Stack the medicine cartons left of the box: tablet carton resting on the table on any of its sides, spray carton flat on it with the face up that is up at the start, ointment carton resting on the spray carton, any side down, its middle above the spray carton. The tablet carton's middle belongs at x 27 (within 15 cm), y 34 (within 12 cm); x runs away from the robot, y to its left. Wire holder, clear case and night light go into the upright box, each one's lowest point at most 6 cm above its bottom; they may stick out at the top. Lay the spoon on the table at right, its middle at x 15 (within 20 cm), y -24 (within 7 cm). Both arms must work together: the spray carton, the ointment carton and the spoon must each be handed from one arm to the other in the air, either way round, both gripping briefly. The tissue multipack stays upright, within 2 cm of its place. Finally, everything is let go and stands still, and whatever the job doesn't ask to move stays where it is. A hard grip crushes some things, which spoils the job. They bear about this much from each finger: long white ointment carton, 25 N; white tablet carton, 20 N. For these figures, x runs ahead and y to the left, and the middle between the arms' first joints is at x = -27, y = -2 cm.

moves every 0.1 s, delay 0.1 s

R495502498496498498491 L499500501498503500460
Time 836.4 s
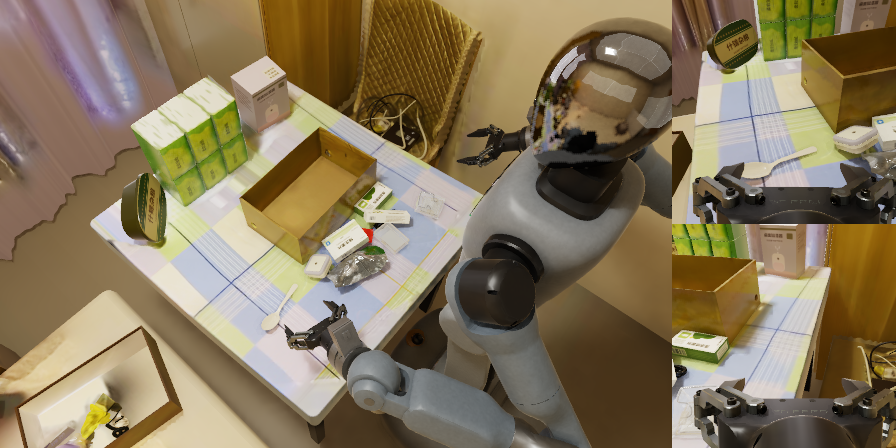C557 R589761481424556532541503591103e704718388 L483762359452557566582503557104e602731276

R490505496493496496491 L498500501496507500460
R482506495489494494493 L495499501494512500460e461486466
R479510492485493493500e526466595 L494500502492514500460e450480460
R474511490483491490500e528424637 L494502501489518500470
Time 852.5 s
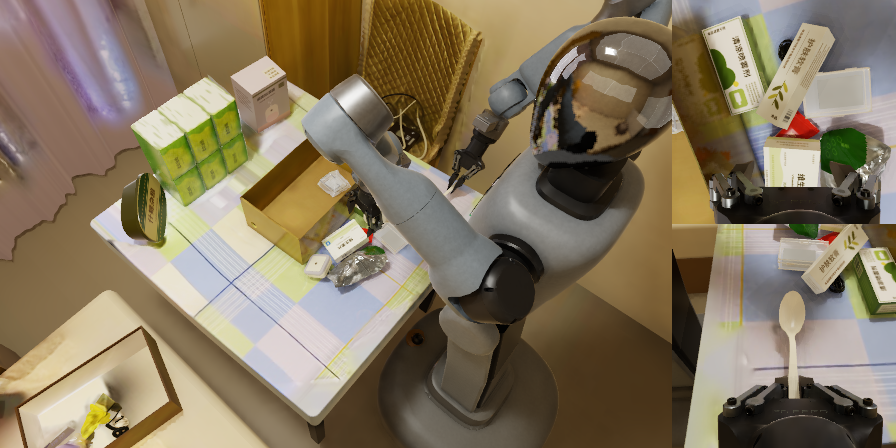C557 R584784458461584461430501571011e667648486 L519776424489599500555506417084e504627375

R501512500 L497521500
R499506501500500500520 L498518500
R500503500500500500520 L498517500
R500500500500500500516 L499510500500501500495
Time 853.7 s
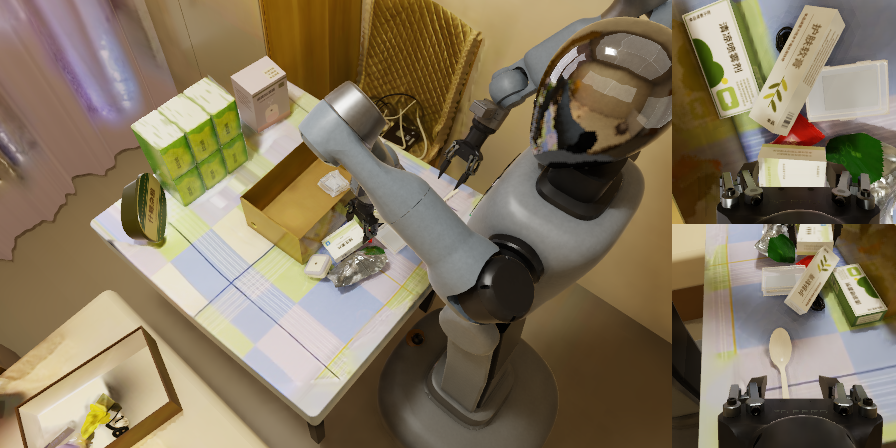C557 R578772457457580458441511580057e670646484 L517785424488599500555506417070e503634380

R459490478484518497500 L502481498500500500495
R460497480484518496500 L502468499500500500495
R462502481484517496500e474516516 L502461499501500500505
R468506485486514496500e473514515 L501458498
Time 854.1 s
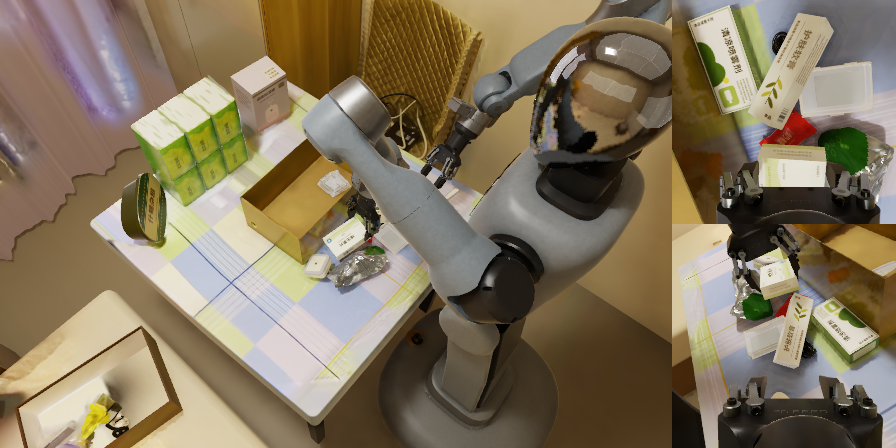C557 R560768449448571452465533588058e665652488 L518777423489599499555505417070e505628376

R473508487488512496500 L501458495
R480507491492509497500 L492467480501498500500
R486505493495507498500 L483476466502496499500
R492502497497504499500 L477484450503494498500
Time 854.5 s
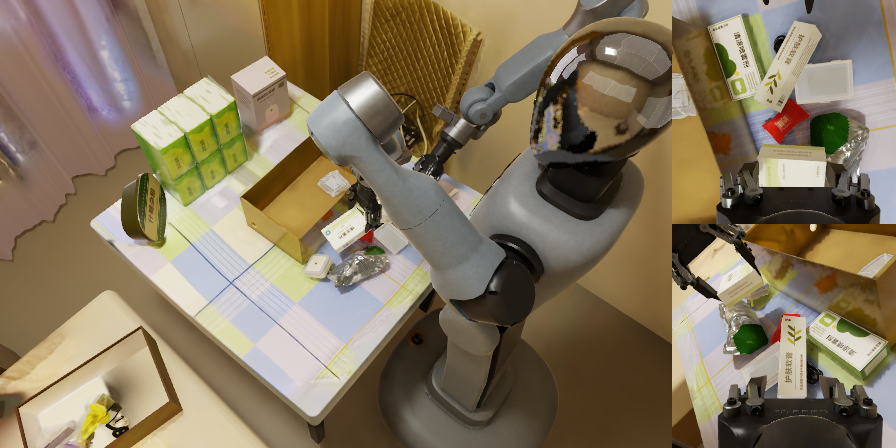C557 R550770445443566451482548586058e656656493 L516763418489599500557506418070e507617363

R498501498 L475486445503494498500e503477441
L471489444502493498500e509478446
L466490447502492498500
L456499459499488499500
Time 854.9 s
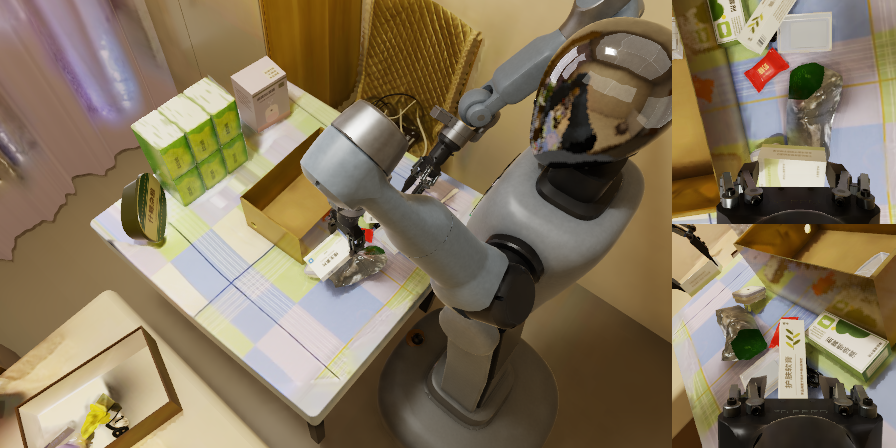C557 R549771444442566451484549585058e655657493 L505758397492600503565507424070e506610343

L448506469496486501500
L440514489494485503500e491510521
L439521499493484503500e487517540
L439525511491485504500
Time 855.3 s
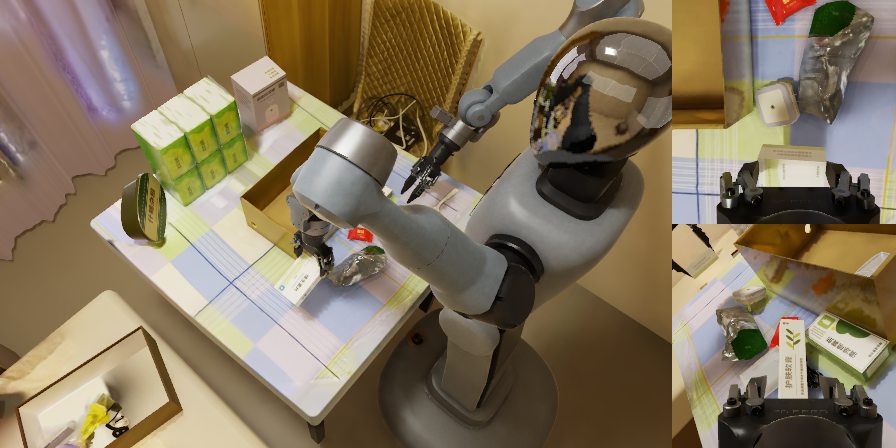C557 R549771444442566451484549585058e655657493 L485762386492600495578503438070e503613340

L439526515490485505500
L442527523491487505500
L444526526491487505500
L452522524493489504500
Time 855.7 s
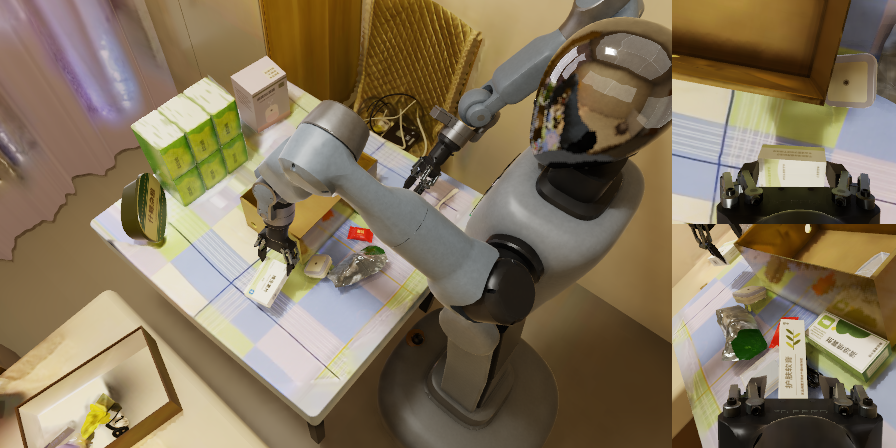C557 R549771444442566451484549585058e655657493 L463773391490597478589499455070e497626360

L459519522494491504500
L469512514496493503500
L478509511497495502500
L487503505499497502500
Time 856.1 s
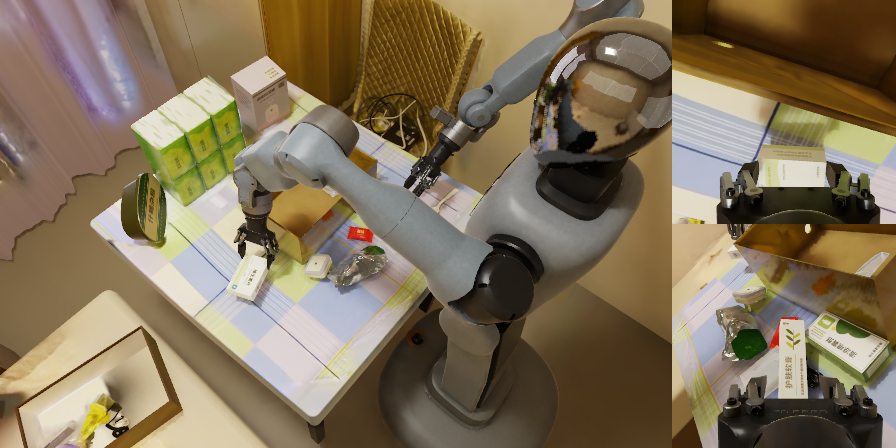C557 R549771444442566451484549585058e655657493 L450781397490594469594499466070e495641374

L494500503
L498498501
hold
hold
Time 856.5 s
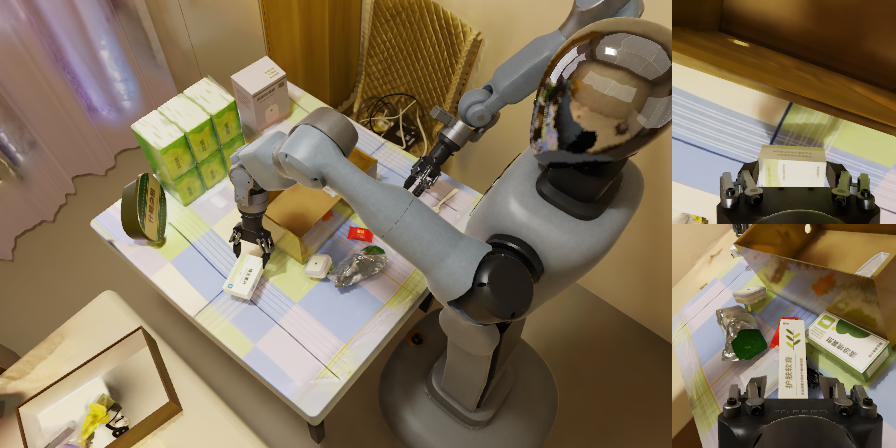C557 R549771444442566451484549585058e654657493 L448781398489594468594500467070e495643375

hold
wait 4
R496505496501500500500 L500508501
R491511492 L500517501
R489516488501499499500 L501523499500499500500
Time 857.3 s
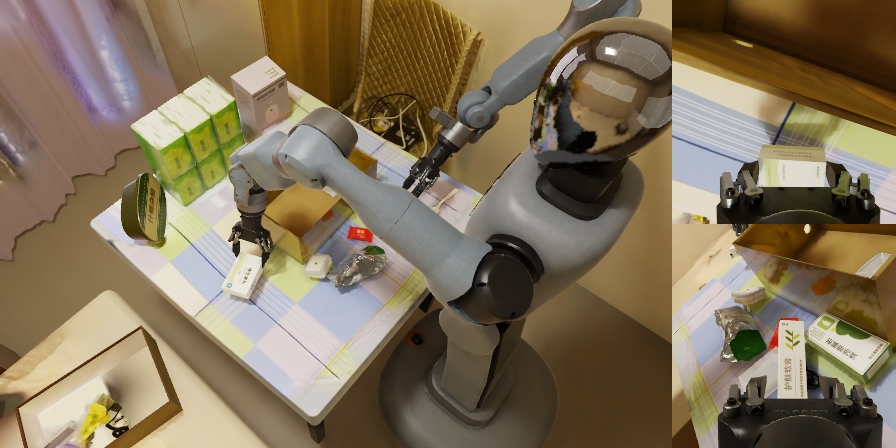C557 R547772443442566452484549586058e652658494 L447782399489594468594500467070e494644375

R489518488 L501522499
R489516489 L500517500
R491514491 L501514500
R491512493 L501508500500499501524
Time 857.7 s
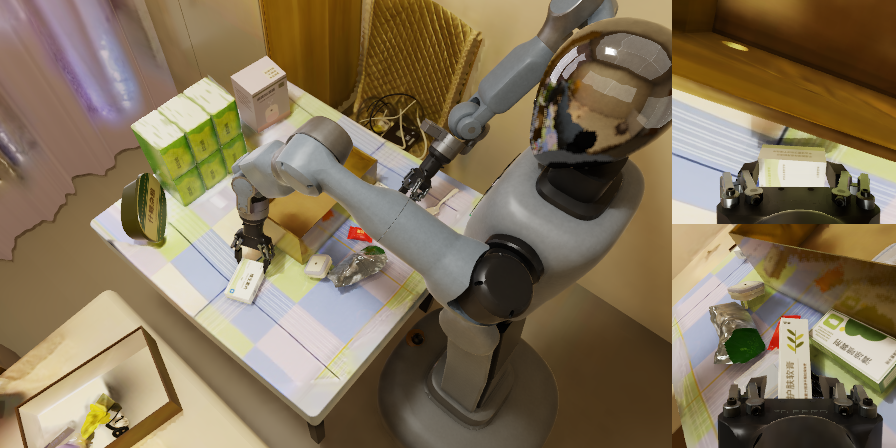C557 R543778439443566452484548586058e642660496 L447790399489594468595500468070e493649377

R491512493 L501503500500499500524e504501506
R495507496501500500495 L501501500500500500519e505499507
R499503499501500500495 L499500499500501500506
R500500500501500500491 L500489501
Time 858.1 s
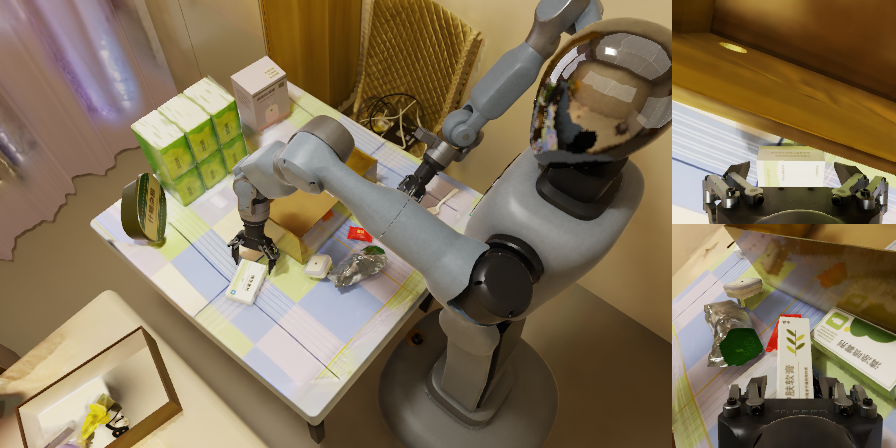C557 R540782437443567452484548586056e636663497 L447791399489594468595501469093e494649378

R501500500500500500491 L502478503
R501500499500500500491 L507467500502505501495
R501500499500500500491 L514463494503510501495
R501500499500500500491 L529470482506517499493
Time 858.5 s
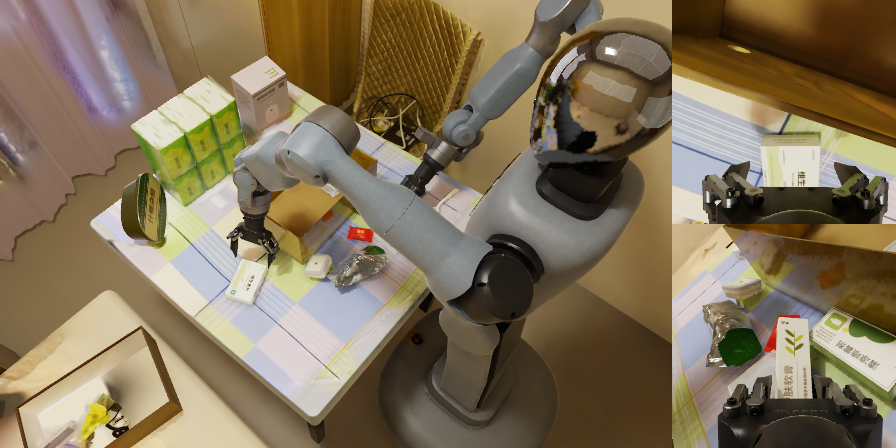C557 R540782437443567453484547586045e636663497 L449781399486595471593503464091e496640375

R501500499500500500491 L537479474508522498495
R500500500500500500491 L546485467508524497500
R500500500500500500491 L546485467508525498500e507463443
R500500500500500500495 L544488473506525497500e506472447
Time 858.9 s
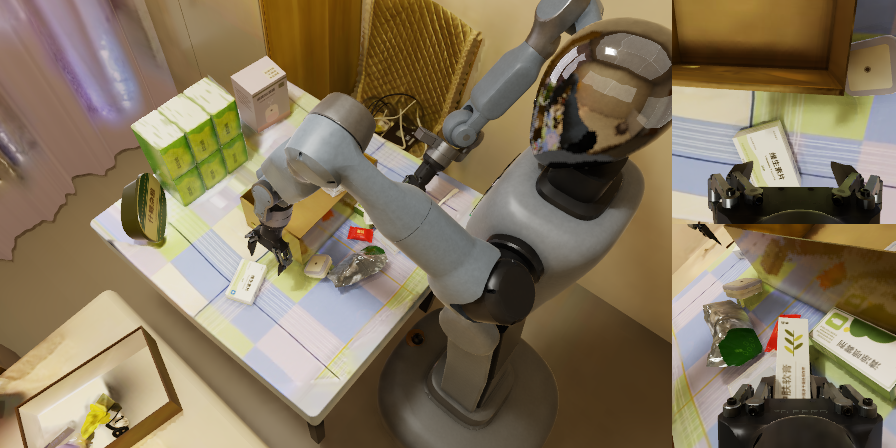C557 R540782437443567452484547586037e636662497 L460771391479597488577509437086e500622359

R500500500500500500495 L542491480505525496500
R506490503501499500495 L537494490503525496500
R511481506501498500506 L533496493502525495500
R518479515506493501500 L528499501500525495500e504495489
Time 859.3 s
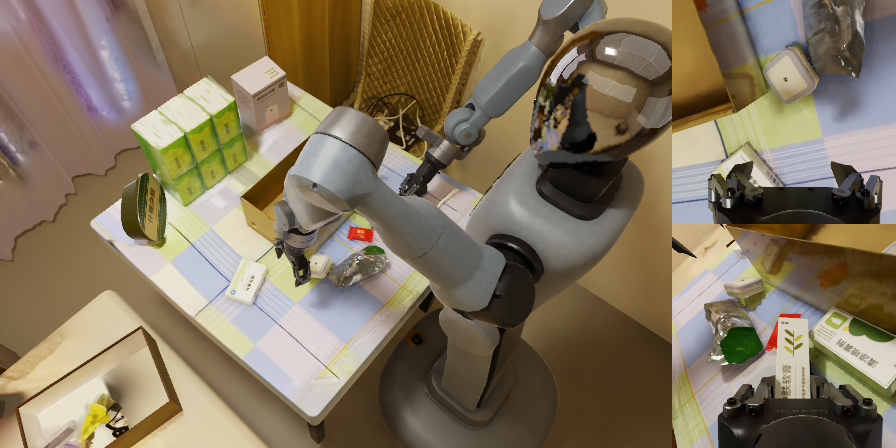C557 R542779438443567453483547587037e639661497 L475767385482598502549511414086e503613344

R524483523512487501500e533482491 L525501504499525495500e500499494
R526489530516483501500 L524503513498526495500
R526492532517482501500 L522504514497525496500
R527499534518482502500 L519507518496525496500
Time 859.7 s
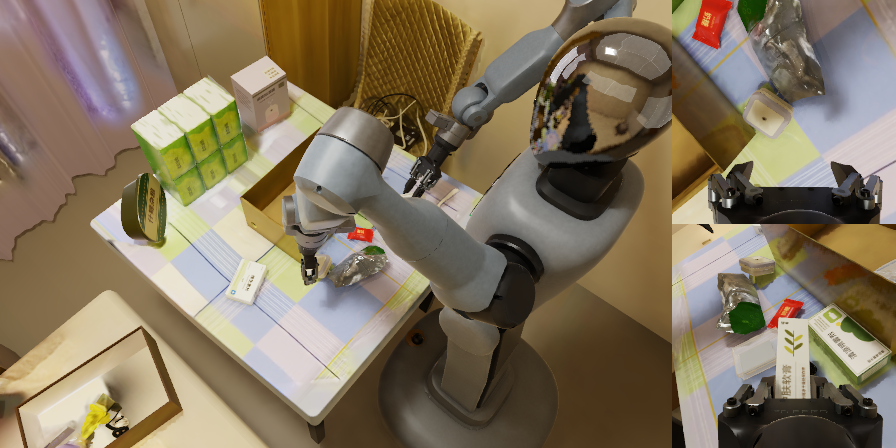C557 R552774446452575454464531588037e650654493 L485767389489599506515508401086e504612343

R526503536518483503500 L518509519495525495500e491512513
R523505532515486503500 L514508518496521496500e488514508
R519505528513488503500e518499494 L512506517497517496500
R514505521510491502500e514502496 L509505511497512497500
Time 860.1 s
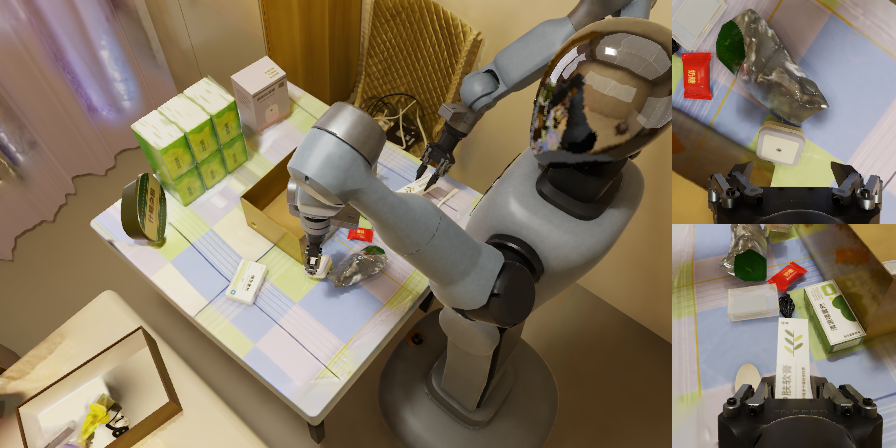C557 R563775458460583463442508581037e657649490 L491770396496600503482502402086e501616348

R509504515507493502500 L505504507498508499500e493508503
R504502508504496501500 L503503501499504499500e493506497
R501501504 L503502500
R499500502 L501501499
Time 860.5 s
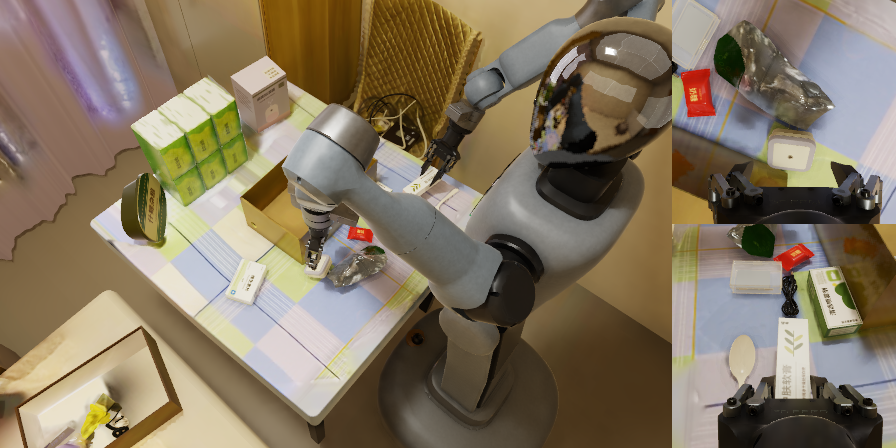C557 R566777463461586466435501576037e660649489 L493771399498600502472501404086e500618350

R500500502 L501501498
R500500502 L502502498
R500500502 L501501498
L501501498
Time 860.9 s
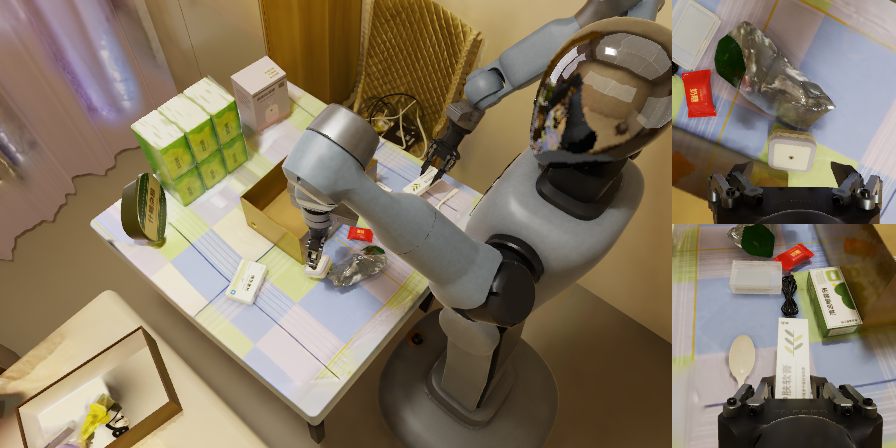C557 R566777463461586466435501576037e660649489 L493771399499600502472501404086e500618350

hold
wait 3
R500508500 L499508501500503500500
R500516499499500501500 L498516501500505500500
R500520498498499502500 L498523500499506500500
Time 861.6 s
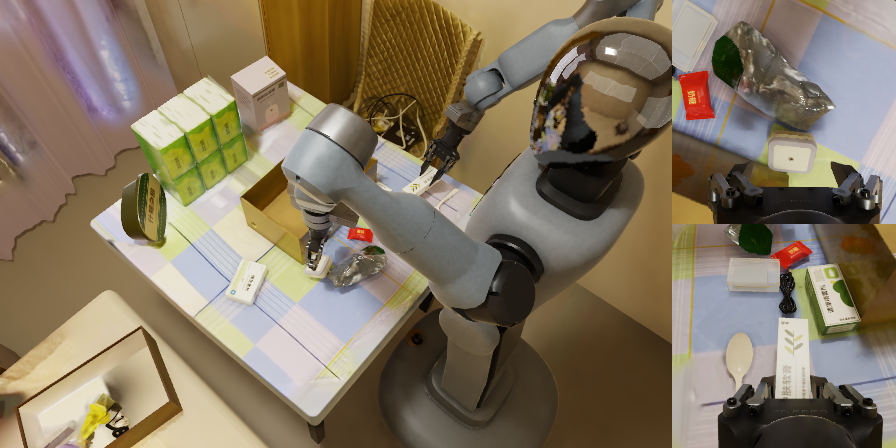C557 R566779463460586467436500577037e659650490 L493773399499600502469501405086e499620351

R500520499 L497525501499506500500e483523505
R500516500 L497523501499504500500e483523501
R500512500 L498520502
R500506500499500500524 L499517503
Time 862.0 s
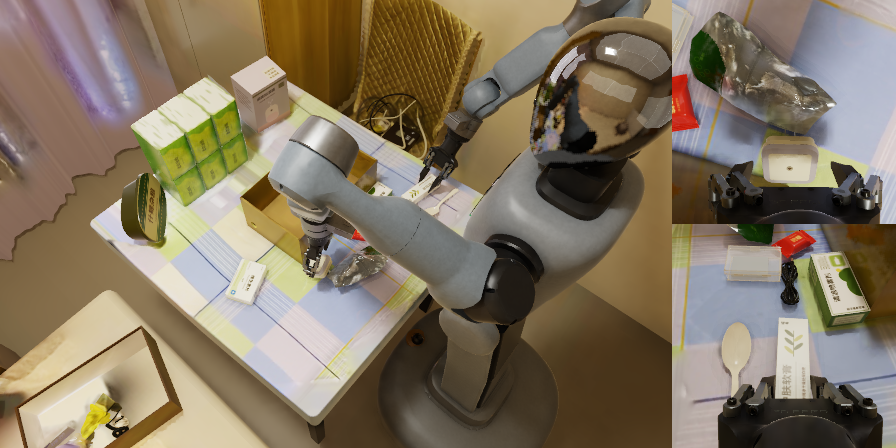C557 R566786463460585465435500576037e655653492 L492783398499600500463500407086e493628354

R499502500500500501524 L499516502
R499500500500500501518 L499509502501501501495e493510498
R500499498500500500505 L499502502501501501495e494506494
R502488499 L500499502500500500491
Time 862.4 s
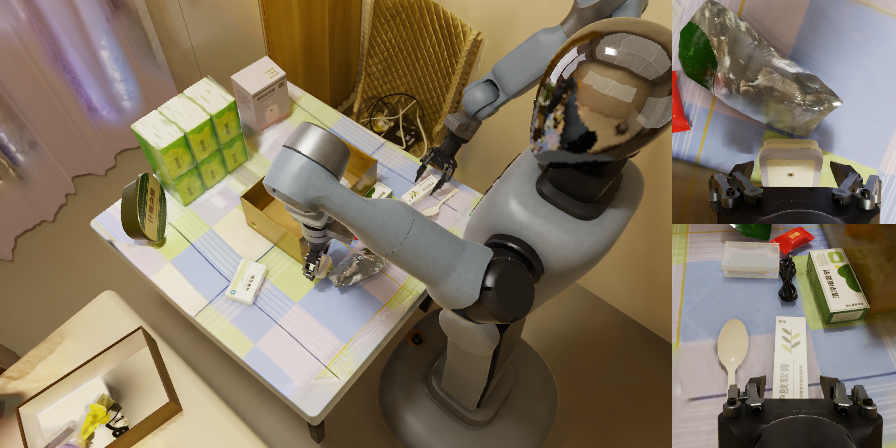C557 R566787464459585466435500576060e655653492 L492787398498600501462500407083e491632356

R504478501 L501500501500500500491
R494468499504499502495 L500500501500500500491
R485464494509499504495e524493489 L500500501500500500491
R465469480516498506491e498492498 L500500501500500500491
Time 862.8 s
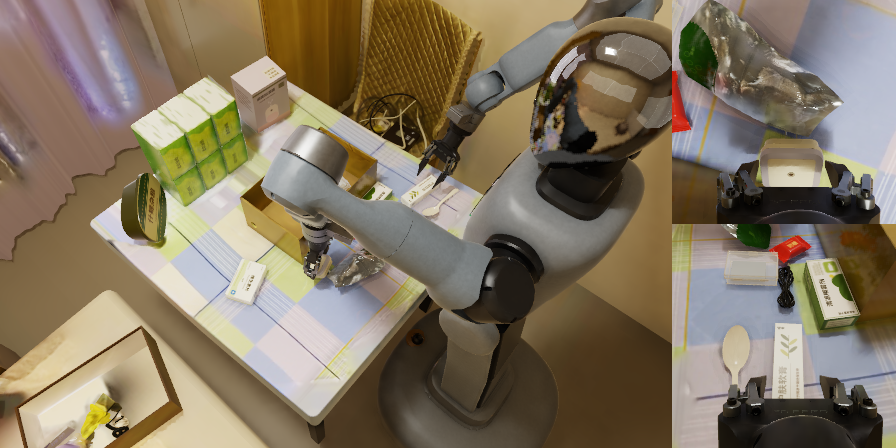C557 R566778465459586469435496576058e658650490 L492787398498600500462500407073e491632355

R450477471522498507491 L500500501500500500491
R445488460520495503491 L500500500500500500491
R446497457515494498491 L500500500500500500491
R444506462512494494491 L500500500500500500491
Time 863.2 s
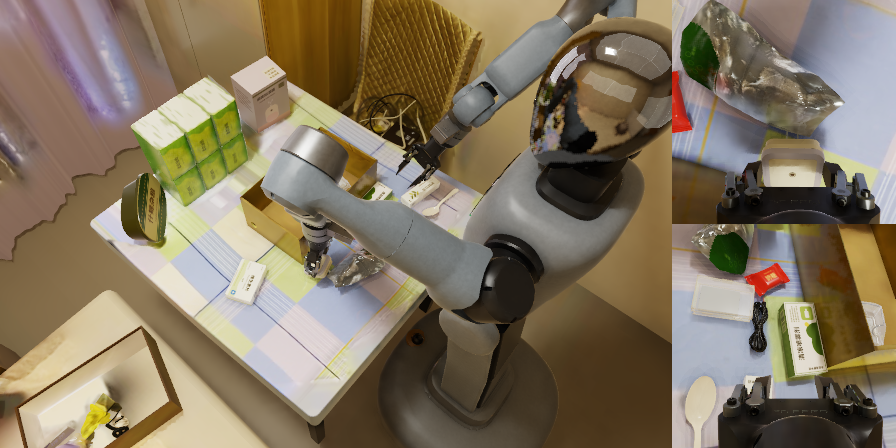C557 R546771456454589494435471571047e642646491 L492787399498600501462500407062e491632355

R442511465509495491491 L500500500500500500491e497502495
R443514473507496491491e397493473 L502491496500500500495e499495488
R445514477506497491491e408490462 L504483493501500500495
R461518488505498494491 L506471489501500500495
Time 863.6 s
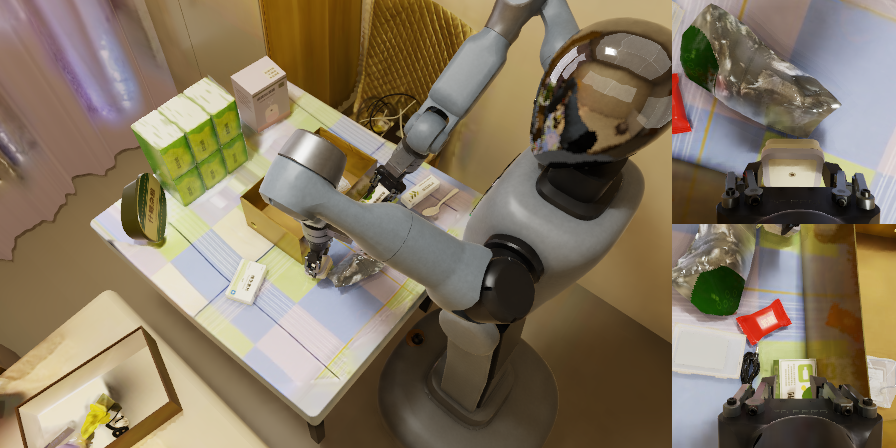C557 R525776442467594502427473563035e602645487 L493785398499600501462500407062e491631352

R473523493503499497491 L508465484500500500506
R492529499501500498491e470508484 L507461488500496500500
R498530501501500499491e476506486 L506460492500492500500
R508518511501500500491 L500460501500485500500
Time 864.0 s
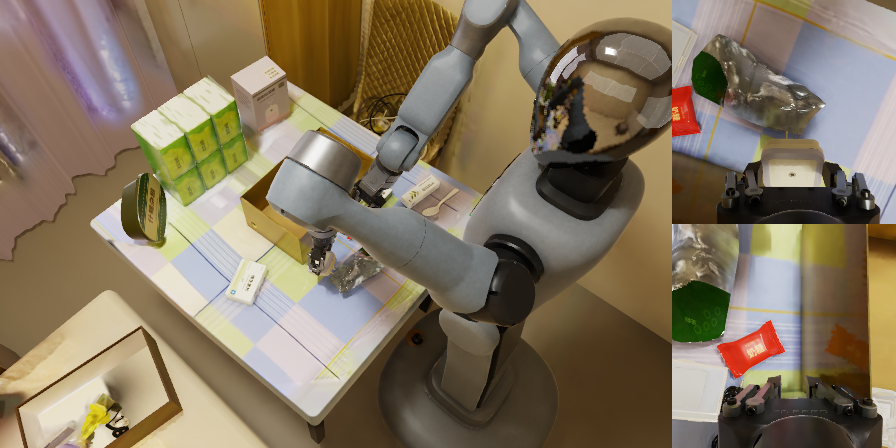C557 R516786439471596505425474561023e584647479 L495771393499600501466500406062e495621342

R513507514500500500491 L496461508500479500500e510486477
R513500513500500500491 L489462515502476502500e507490478
R510498508500500500493e503488497 L487463516504476503500
R505486503500500500494e503479493 L485468514505476504500
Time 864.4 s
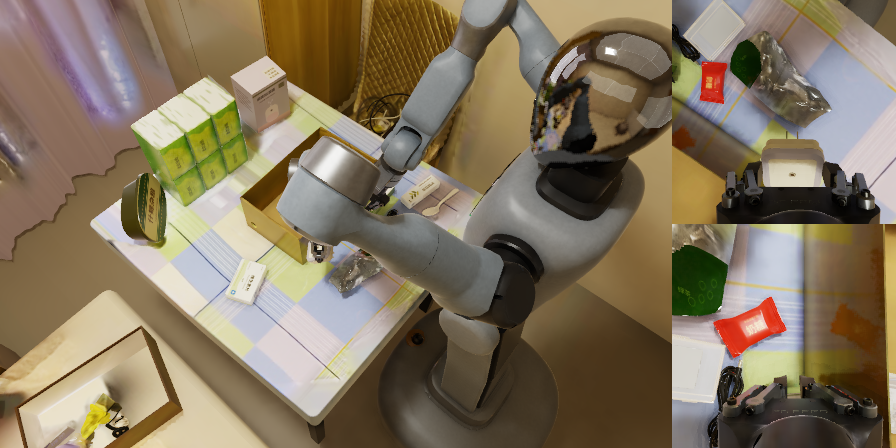C557 R520788444471595505425474561012e585646479 L494757396498600501497501400062e500615334

R501474500500500499495 L484472513506476505500
R509472506 L482479514507477506500
R520475516 L482483516507478506500e499501490
R539486527500501501500 L483490522505477503500e493507504
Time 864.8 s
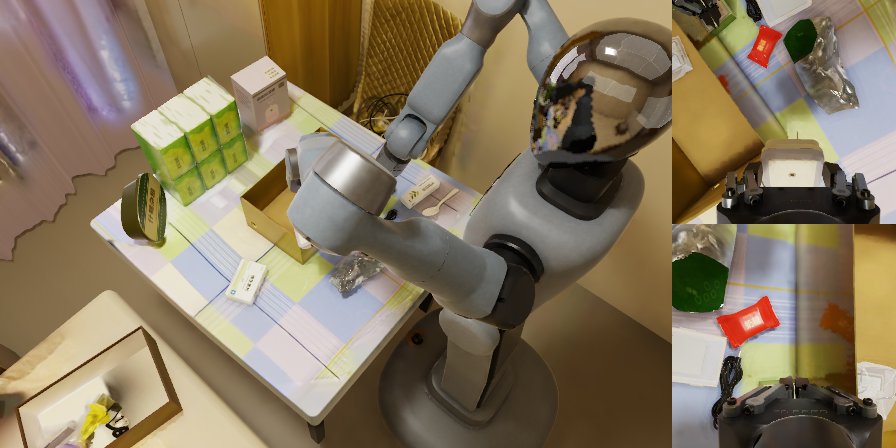C557 R522780447471596505425474561002e590637478 L487747402489599507531510405062e503612330

R550492531499501502500e546479510 L483495528503476500500
R550494511490506505540e556489516 L482500533501476498500
R540490491484511509540 L482501537500475497500
R525494504479504505540 L483503539499476495500e498509548
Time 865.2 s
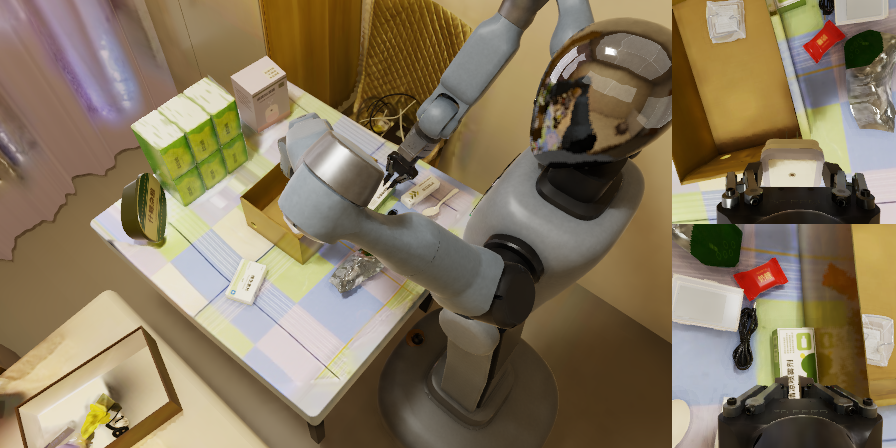C557 R539775455465594499431475568021e609631483 L481746413488599505562512422062e500616337

R514499524477494500540 L483504540498477494500e502510551
R499500551483493499528 L482504534498480496500
R497502553487492498516e507521511 L484504530499483496500
R496503541492493498500e499520509 L490502522500488496500
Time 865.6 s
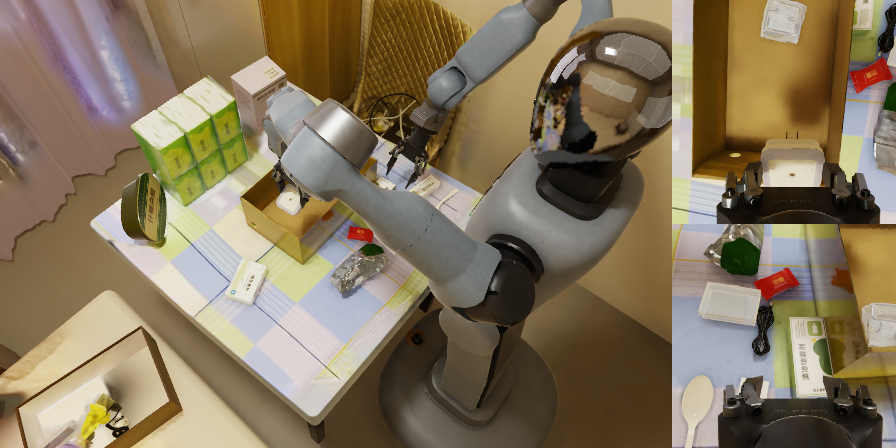C557 R545774462467589468425496566068e625636489 L476748427495600500583504445062e499620355

R495503533495495499500 L492501517500492498500e508503524
R496501515497497500500 L496500508500496499500e510497517
R498501509 L496499502
L496498500
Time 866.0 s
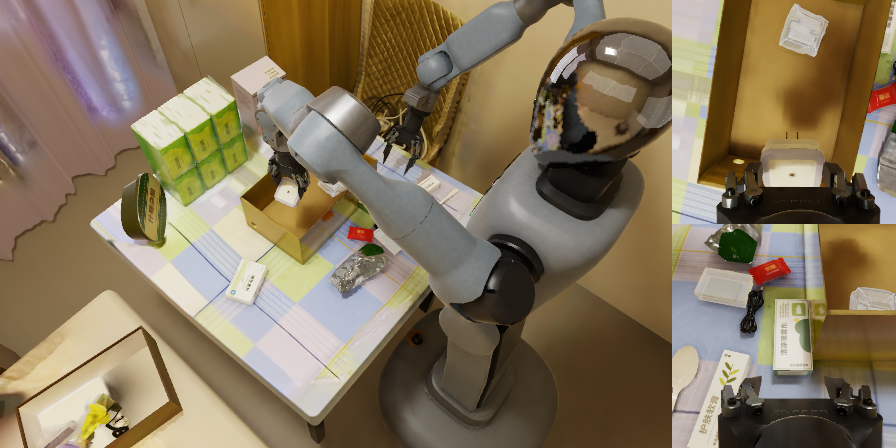C557 R544775472471587460421502562070e624641491 L474749432498600499588501453062e501623362

L499498501
hold
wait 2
L500507500500500500490
L500515500
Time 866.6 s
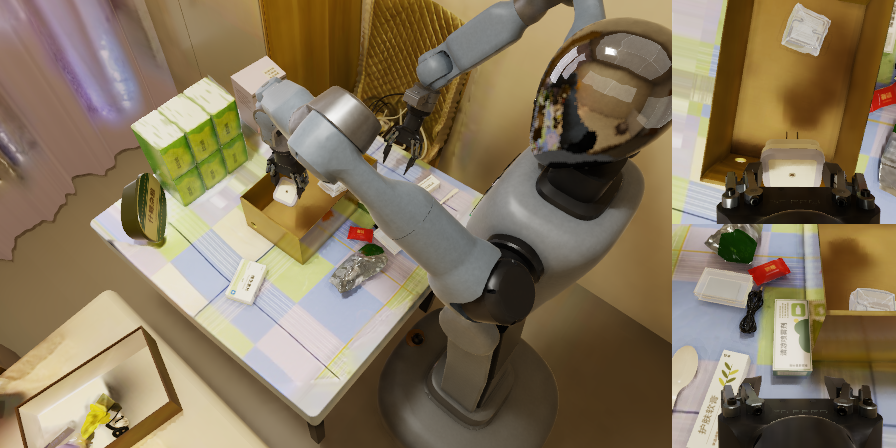C557 R544775472471587460421502562070e624641491 L473749433498600499588501453062e500623363

L501529499
L501538499e494518514
R497507496 L502548498e491524517
R494514493 L500552498
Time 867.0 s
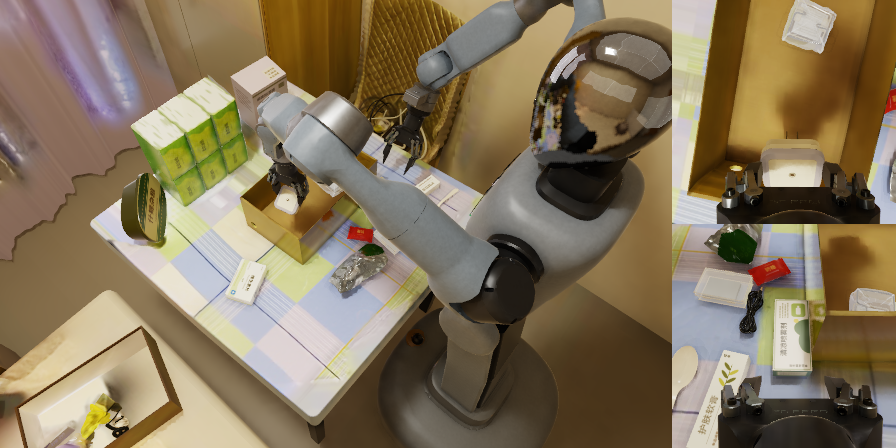C557 R544775472470587460421502562070e623642491 L473760433498600500588502453062e498628366

R494521490 L501551498
R493522491 L501546499
R493521491 L501534499
R493518492 L501527499
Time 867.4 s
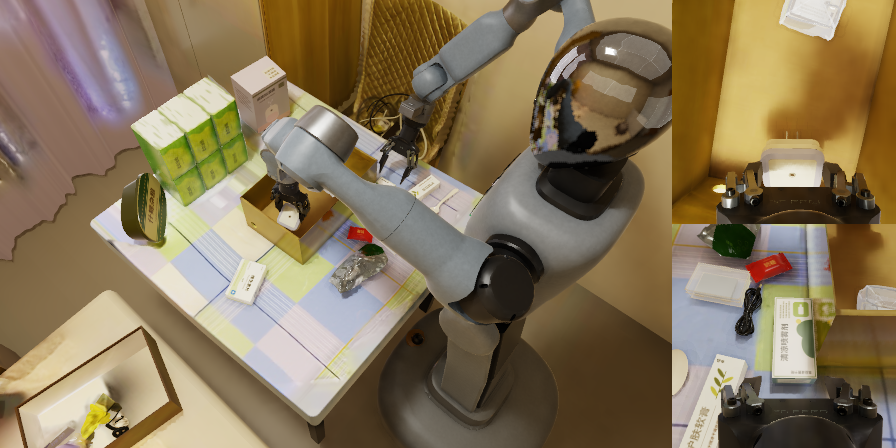C557 R541783468471587460421502561070e618646492 L473779432498600499588501453062e494639371

R494515494 L500519500
R495514494e494513503 L501516500
R496509497500500501460e498509502 L500508500500500500523
R499504500500500500460 L501503500500500500523
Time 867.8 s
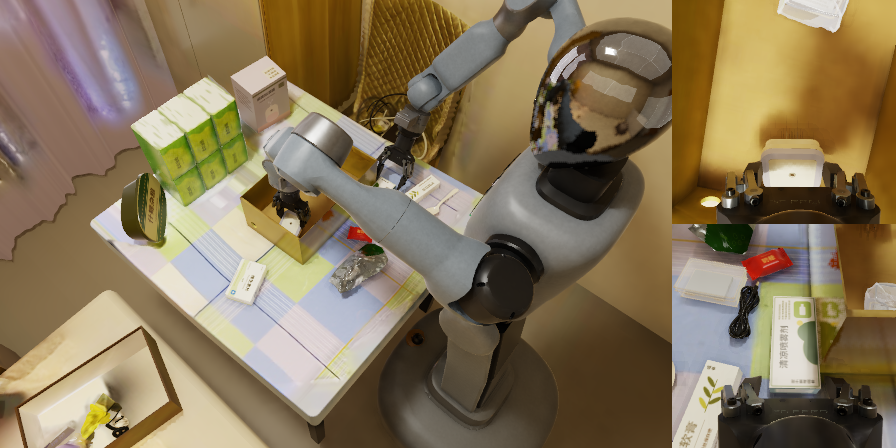C557 R539788465471587459421502561065e615650493 L473786432498600499588501453063e493644373

R500501502500500500460 L500501500500500500518
R501500502500500500460 L500501500500500500505
R501500501500500500460 L500491500
R501501501500500500460 L500482500
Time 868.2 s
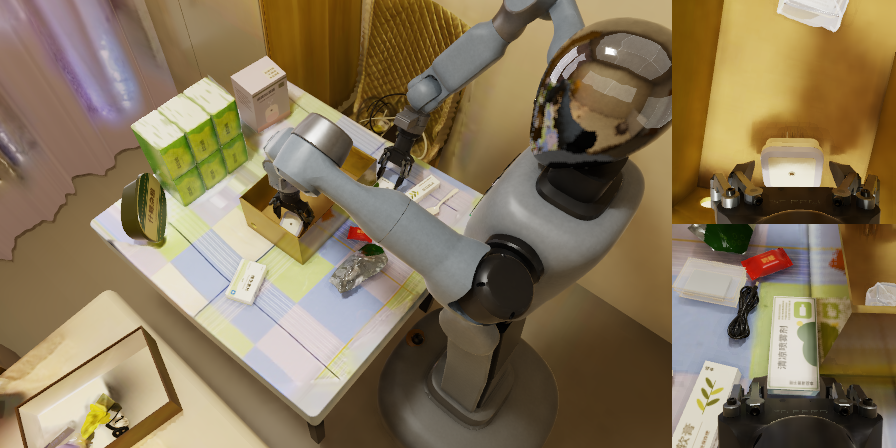C557 R539789465470586459421502561053e615651493 L473786432498600499588501453083e493643373

R508493505 L499466500
R516485509 L500457499
R519473501498498503490 L499445500
R520465490496495507490 L500438500
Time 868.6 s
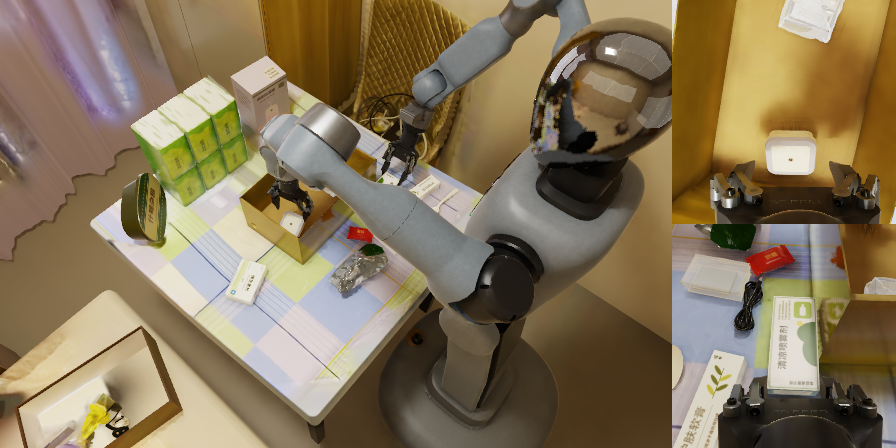C557 R543785468470586459421501561053e620648493 L473771432499600499588501453083e495635368

R510458471494493509490 L513441493505500497493
R499454457493492509490 L528448485511501493493
R484457446495494504490e510488495 L546463474515501489495
R475463446498497498490e491486494 L556473471517502487500e501480422
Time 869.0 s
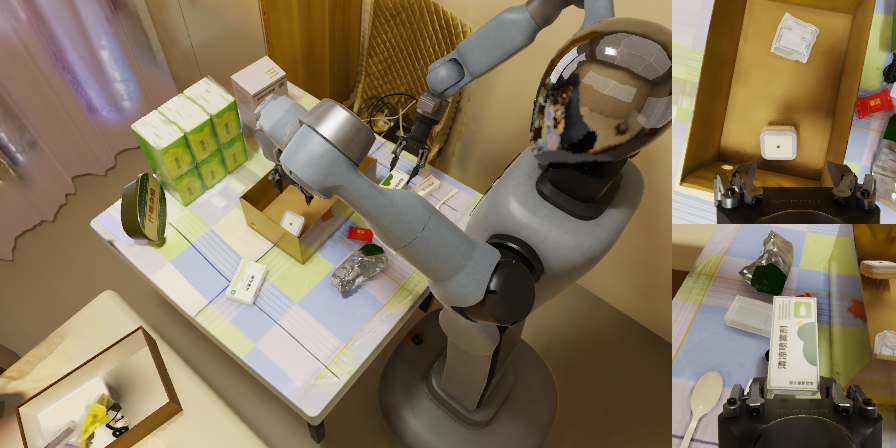C557 R545769457465580451416497554053e630642492 L479749429505599510588500453078e498621351

R468466444500497494490 L562482466518503484500e499493419
R467470447502498492490 L560485466517503484500
R470475454502499492490 L553490469515502486500
R474479461502499493490e465488487 L547492475513502488500e497525434
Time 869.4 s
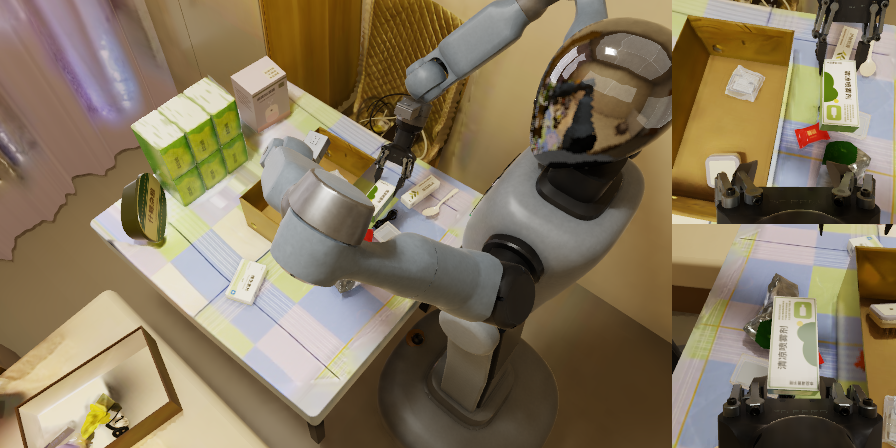C557 R533756436473583450415505553053e620635488 L501740417525590535587495450077e498619320

R481486473501499495490e476494491 L535495481509501490500e498524450
R484489481501500497490 L526496486507501492500
R493496492 L513498493504501497500
R497498497 L505500497
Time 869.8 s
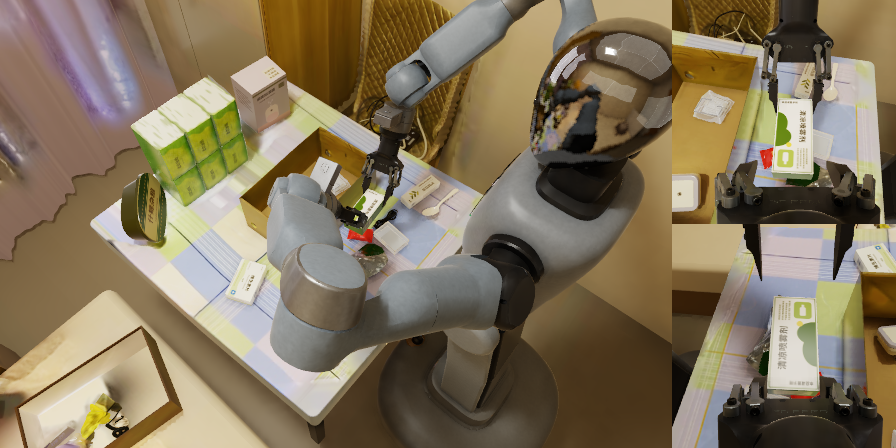C557 R526751426479585452416510553053e610632484 L513738410537581545585490449077e497627301

hold
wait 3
L504509506500501500500
L507518512500503500500
L510523513
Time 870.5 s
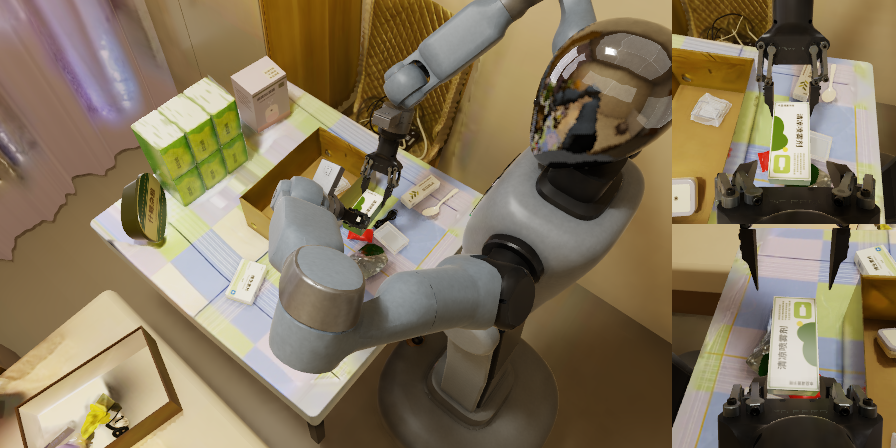C557 R525751426479585452416509553053e609631483 L515740411537581545584491447077e496628302

L509522513
L510520511
L509518509
L505511505500501499460
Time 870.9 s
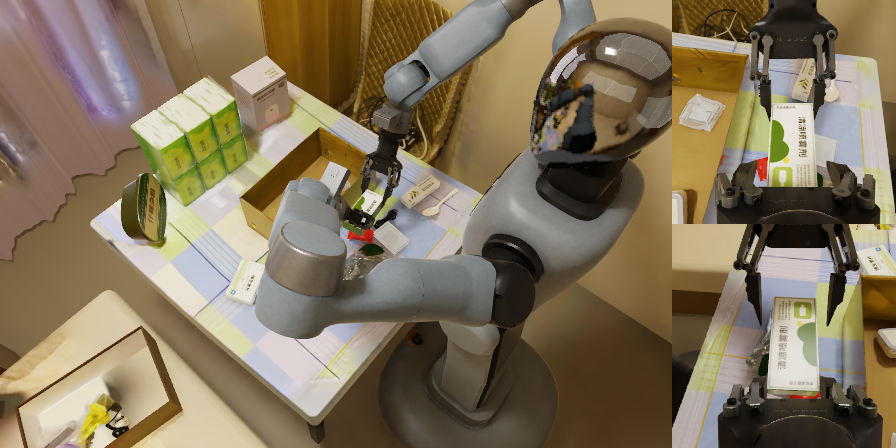C557 R525751426479585452416509553053e609631483 L518748416538581545584491446077e491630311

L502504502500501499460e496506502
L500501501500500500460
L501500500500499500460
L501500500500500500460
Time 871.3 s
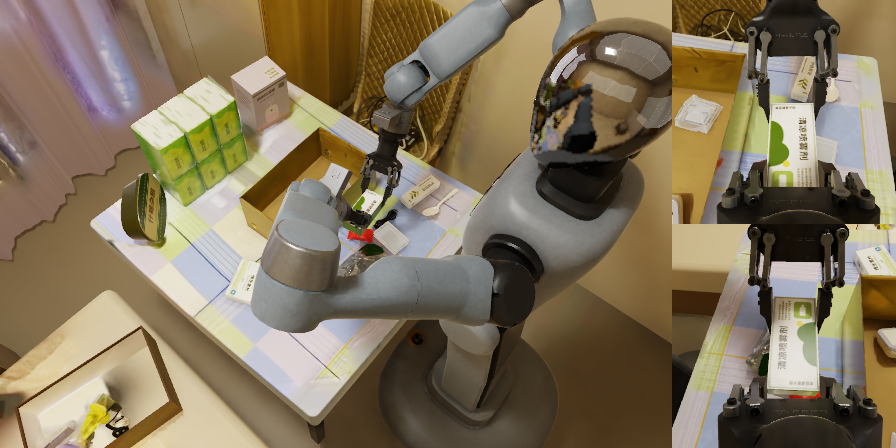C557 R525751426479585452416510553053e609631483 L519750417538581545583491445052e490631314

L500500500499500499460
hold
hold
hold
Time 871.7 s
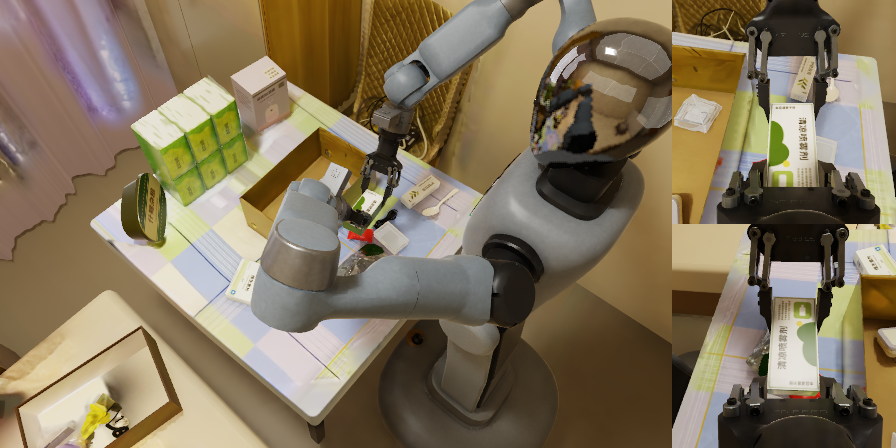C557 R525751426479585452416510553053e609631483 L519750417539581544583490445052e490631314

hold
R500500499500499500530
R500499499500499500530
R500499500500500500527
R500499500500500500510
